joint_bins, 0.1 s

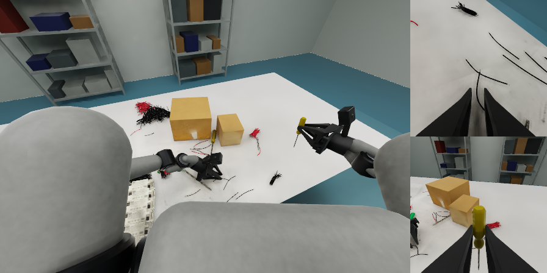R joints -18 108 -56 -126 66 -44 -16, 441 -279 248, 80 58 -17, 58 -81 0, 17. L joints -25 49 -61 -102 12 -3 -44, 368 -2 21, -12 -80 -58, -99 14 1, 18. Torso joints 633. Base. Camera 61 58 594, 69 1 -73, 2 -100 1

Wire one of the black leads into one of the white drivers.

128 128 128 128 128 128 128 0 128 127 128 129 127 128 128 51 128 128 128 128
